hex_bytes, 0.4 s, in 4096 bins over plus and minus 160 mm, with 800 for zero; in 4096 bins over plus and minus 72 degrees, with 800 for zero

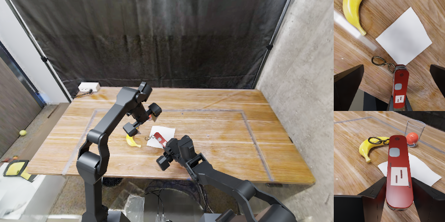R -4 668 409, -55 44 71, 75 -12 65, 25. L -101 599 479, 15 97 18, 74 -23 63, 86. Camera 790, 0 71 70, 100 1 0

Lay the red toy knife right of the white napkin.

7F281A8047F27F9808FFF8137F57E67F07FD7F9000
